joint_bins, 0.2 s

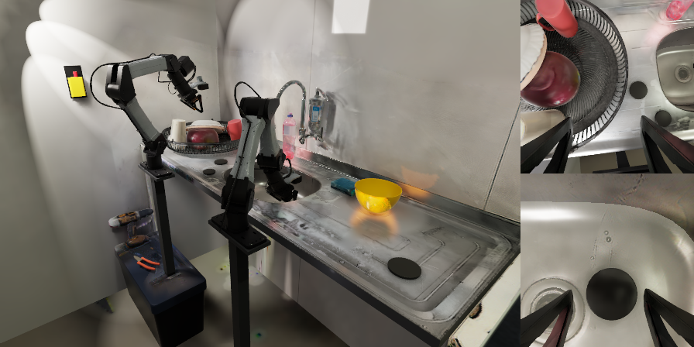R joints 32 126 55 6 14 28, 371 -128 37, 48 1 -88, 2 -100 0, 77. L joints 17 61 69 -68 11 19, 244 349 365, 51 -5 -86, -9 -100 0, 72. Camera -460 -996 664, 57 72 -39, 78 -62 0

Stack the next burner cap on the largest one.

128 132 129 131 128 128 198 128 128 128 128 128 128 188
